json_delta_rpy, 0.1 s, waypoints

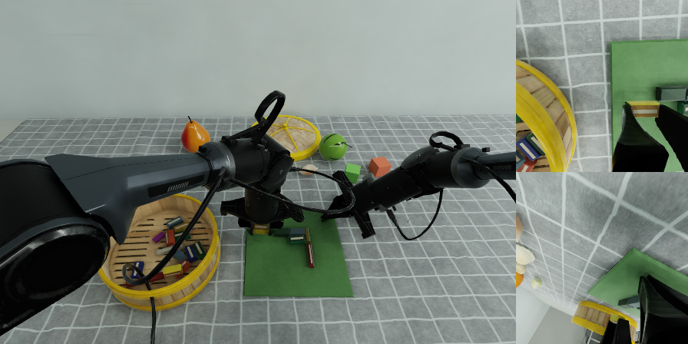R 381 -130 19, 10 60 -79, -89 -30 -34, 0. L 337 16 45, 15 0 -99, -7 -100 -1, 31. Camera 4 27 507, 73 -1 -68, -1 -100 0

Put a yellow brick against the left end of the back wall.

{"right": {"position": {"x": -0.3, "y": -0.1, "z": 0.0}, "rotation": {"roll": -0.6, "pitch": 0.2, "yaw": 0.1}}, "left": {"position": {"x": 7.3, "y": -9.7, "z": -2.9}, "rotation": {"roll": -0.5, "pitch": -1.4, "yaw": 1.5}, "grip": 0.25}}
